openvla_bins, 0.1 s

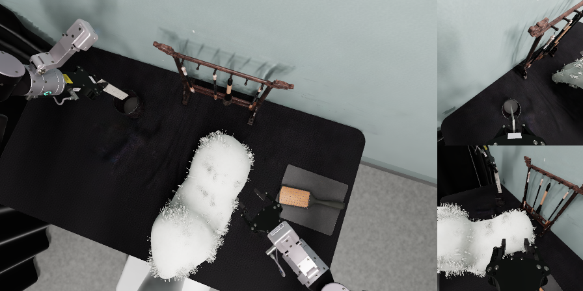R 80 135 639, -57 -62 54, 75 -65 4, 41. L -311 -165 703, 34 -19 92, 58 81 -5, 4. Camera 972, 0 -7 -100

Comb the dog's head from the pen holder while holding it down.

128 128 128 128 128 128 153 128 128 138 127 126 128 0
